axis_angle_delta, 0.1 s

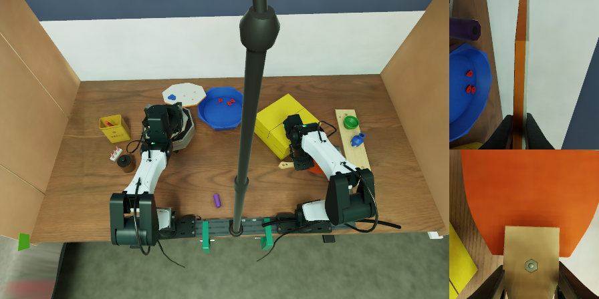R 211 -264 106, 7 -26 -96, -99 -10 -4, 32. L 398 197 248, 92 -22 -31, 31 -3 95, 8. Camera -189 46 992, 47 -1 -88, -4 -100 0

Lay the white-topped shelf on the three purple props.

right position: -2.2 0.1 -2.9; rotation: -0.88 -0.09 0.47 8.9; gripper: 0.0
left position: -2.0 2.2 -2.2; rotation: -0.01 -0.43 -0.90 9.7; gripper: 0.0
